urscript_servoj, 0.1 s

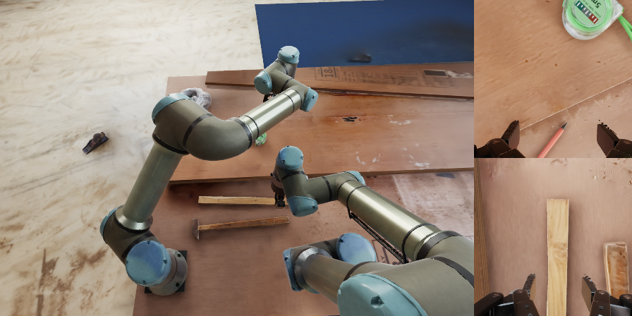R joints 100 -106 148 -133 -90 -77, 247 -123 30, 0 0 -100, -100 6 0, 56. L joints 45 -42 56 -106 -91 -19, 655 -175 71, 1 -1 -100, 43 90 0, 88. Camera -123 43 962, 52 -1 -86, -4 -100 -1
servoj([1.7415, -1.8514, 2.5866, -2.3191, -1.5728, -1.3355]) # right
rq_move(91) # right
servoj([0.7790, -0.7305, 0.9849, -1.8413, -1.5803, -0.3298]) # left
rq_move(0) # left

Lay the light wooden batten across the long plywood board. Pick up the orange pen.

servoj([0.7816, -0.6835, 0.9053, -1.8042, -1.5814, -0.2506]) # left
